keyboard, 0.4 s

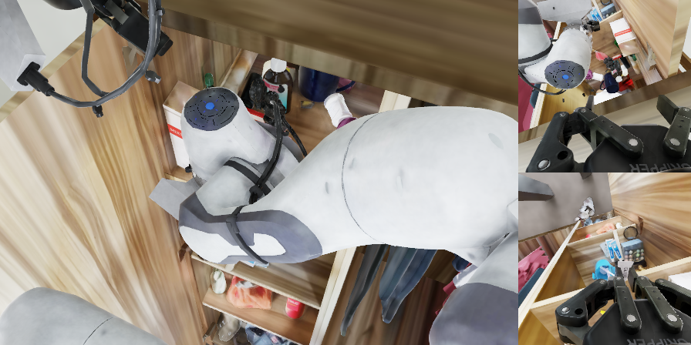R -56 784 462, 1 99 16, -78 -9 62, 14. L -135 367 461, 30 85 43, -67 -14 73, 88. Camera 835, 0 82 57, 100 0 0

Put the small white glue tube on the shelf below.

R> f50 s16 k2 e9 j4 x13
